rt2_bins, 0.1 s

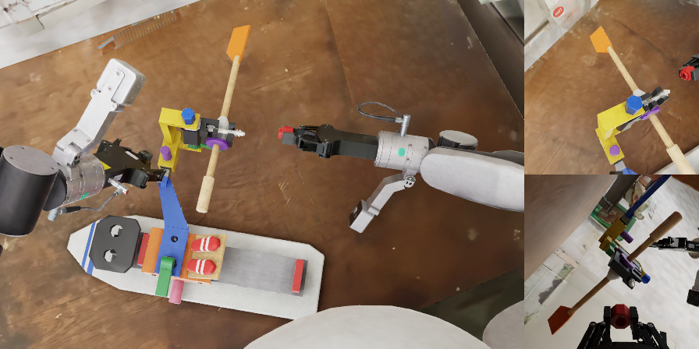R 408 -173 153, 58 82 -1, -53 38 76, 22. L 462 52 191, 24 -49 -84, -87 -49 4, 0. Camera 154 5 979, 25 -12 -96, -44 -90 0

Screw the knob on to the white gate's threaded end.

0 129 133 129 130 123 129 255 128 128 128 128 128 128 255
